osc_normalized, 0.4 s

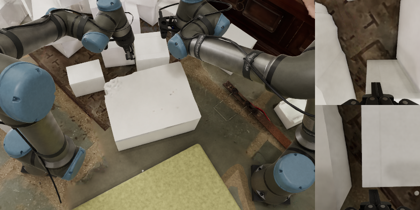R 481 -17 150, -4 17 -98, 97 26 0, 0. L 434 150 149, 4 -17 -98, 97 26 -1, 0. Camera -253 -13 1106, 44 3 -90, 11 -99 2

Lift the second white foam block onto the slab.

[-0.001, 0.010, -0.023, 0.000, 0.000, 0.000, 1.00, -0.003, -0.008, -0.024, 0.000, 0.000, 0.000, 1.00]
